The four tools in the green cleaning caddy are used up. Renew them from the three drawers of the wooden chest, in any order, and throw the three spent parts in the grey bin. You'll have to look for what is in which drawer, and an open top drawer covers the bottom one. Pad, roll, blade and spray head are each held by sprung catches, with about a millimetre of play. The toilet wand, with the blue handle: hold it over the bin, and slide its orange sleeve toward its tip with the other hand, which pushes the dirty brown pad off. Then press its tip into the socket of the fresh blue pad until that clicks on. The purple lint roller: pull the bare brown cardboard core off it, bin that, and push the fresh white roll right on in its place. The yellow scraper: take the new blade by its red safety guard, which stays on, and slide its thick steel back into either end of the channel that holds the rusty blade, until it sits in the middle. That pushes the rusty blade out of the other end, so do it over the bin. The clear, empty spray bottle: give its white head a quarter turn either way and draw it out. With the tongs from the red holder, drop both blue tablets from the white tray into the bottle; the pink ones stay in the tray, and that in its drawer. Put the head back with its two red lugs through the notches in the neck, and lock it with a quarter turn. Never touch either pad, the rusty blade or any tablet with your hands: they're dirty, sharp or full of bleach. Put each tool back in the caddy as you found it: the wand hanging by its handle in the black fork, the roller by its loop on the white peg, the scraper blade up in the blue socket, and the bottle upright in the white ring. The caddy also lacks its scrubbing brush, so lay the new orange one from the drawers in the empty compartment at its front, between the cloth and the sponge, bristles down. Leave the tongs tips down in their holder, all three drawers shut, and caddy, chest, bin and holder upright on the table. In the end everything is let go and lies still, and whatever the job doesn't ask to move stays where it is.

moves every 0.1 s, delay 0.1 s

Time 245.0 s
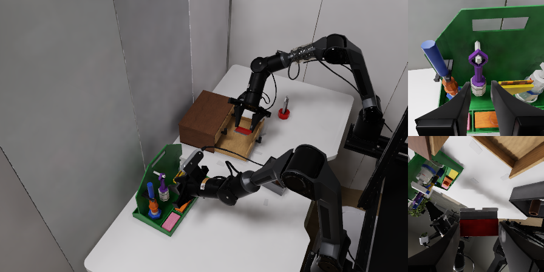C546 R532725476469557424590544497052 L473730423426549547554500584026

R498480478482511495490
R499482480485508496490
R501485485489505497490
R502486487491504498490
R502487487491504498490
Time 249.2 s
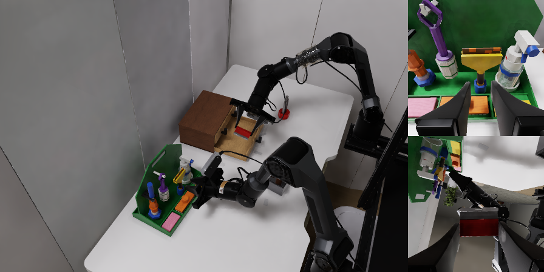C546 R530716465457536417590527465052 L485744433422541547551499586026

L502506500
L502505500
L501503500
hold
hold
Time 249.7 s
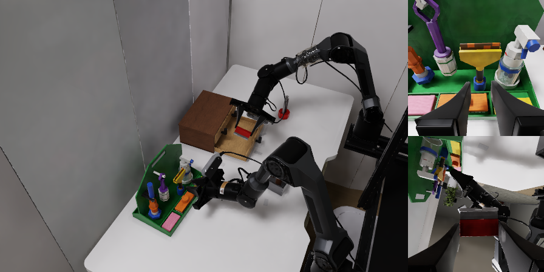C546 R530716465457536417590527465052 L486745433422542547551500586026

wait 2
L492504505
L486508509
L485506509
L484504509
L485504508
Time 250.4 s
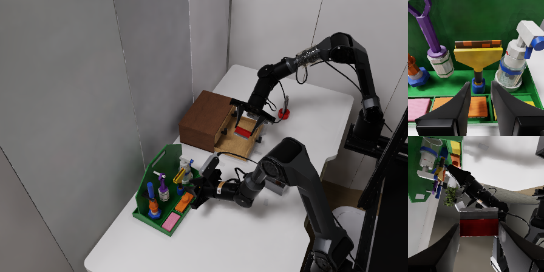C546 R530716465457536417590527465052 L483748436422542547551500586026

L485505507500499500500
L489503505
L490503504
L490502504
L489503504
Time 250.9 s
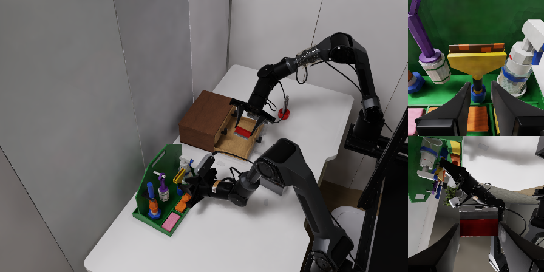C546 R530716465457536417590527465052 L480750438422541547551500586026

L489503504
L489503504
L491501503
L494500501
L495499500
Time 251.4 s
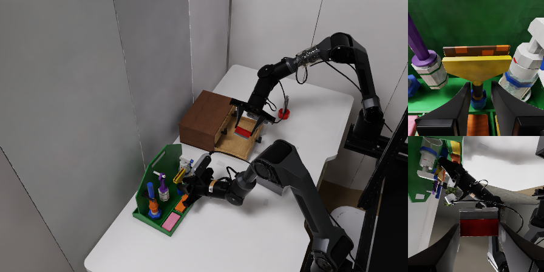C546 R530716465457536417590527465052 L477751440422542546551500586026

L496499500
L496499501
L496499501
L497499500
L498499500
hold
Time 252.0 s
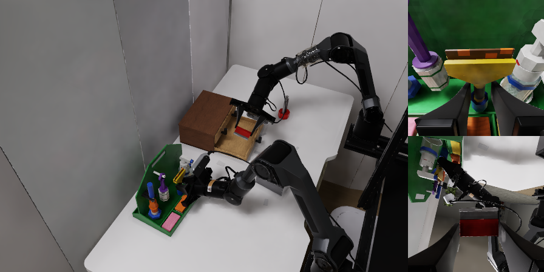C546 R530716465457536417590527465052 L476751439422542546551500586026

hold
hold
hold
L500500500500501501484
L500499500500501501484
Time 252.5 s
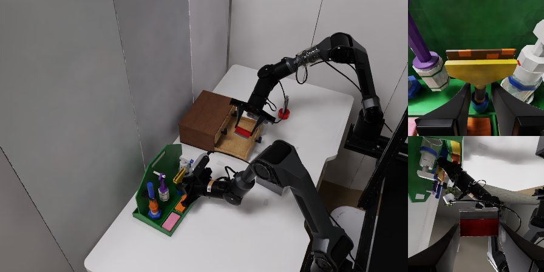C546 R530716465457536417590527465052 L476751439422542546551500586023

L500499500500500500492
hold
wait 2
L500500500500500500494
L500500500500500500494
L500500500500500500494
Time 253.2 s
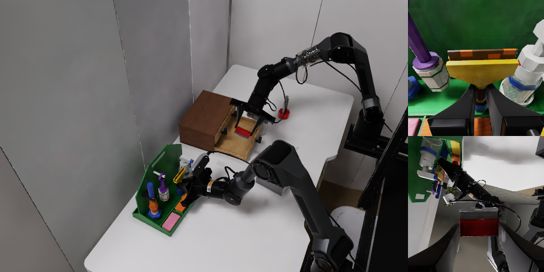C546 R530716465457536417590527465052 L476751439422542546551500586013

hold
hold
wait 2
L501488499
L502476498
L501470498
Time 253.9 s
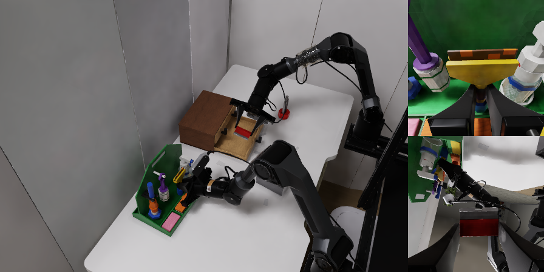C546 R530716465457536417590527465052 L476750439422542546551500586013

L501470498
L501481498
L501490498
L514494491
L526493485
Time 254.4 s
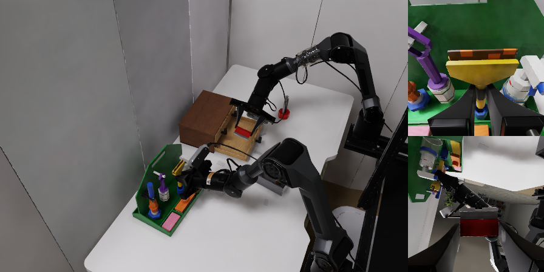C546 R530716465457536417590527465052 L476741439422542546551500586012

L536493493500508502490
L539492506500516505490
L540493516501522506490
L541493521501525506490
L542493522502526506490
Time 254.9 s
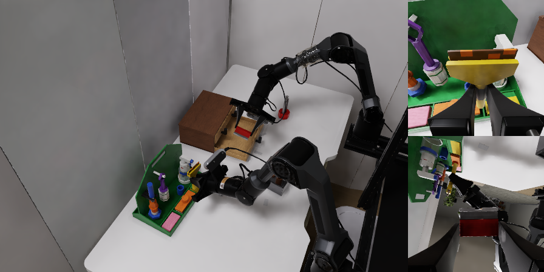C546 R530716465457536417590527465052 L490741438430542557564504576012

L541494521502525506490
L541494520502525505490
L540495518501524505490
L541496517501524505490
L542496517501525505490
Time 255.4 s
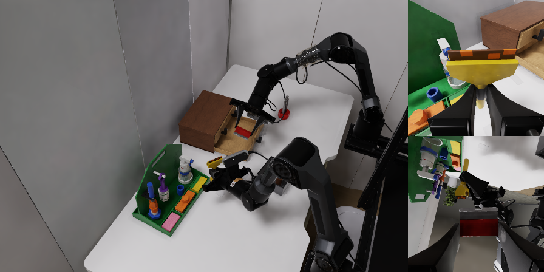C546 R530716465457536417590527465052 L506740447452539578587510549012

L541495518501525505490
L540495519501525505490
L541496518501525505490
L541496518501525505490
L541497518501525505490
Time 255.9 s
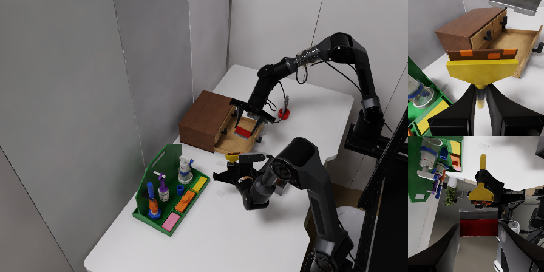C546 R530716465457536417590527465052 L522740453479537590597517516013

L543498519501525504490
L542499517501523503490
L537499515501521502490
L531498513500517502490
L520498509501511500490
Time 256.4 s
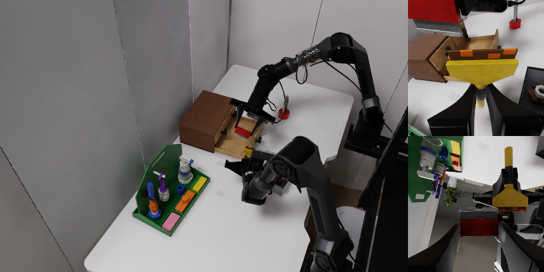C546 R530716465457536417590527465052 L537739459505537593596524485013

L517499507500509500490
L516500506500508499490
L516501506500508499490
L515502505500507499490
L513501504500507499490
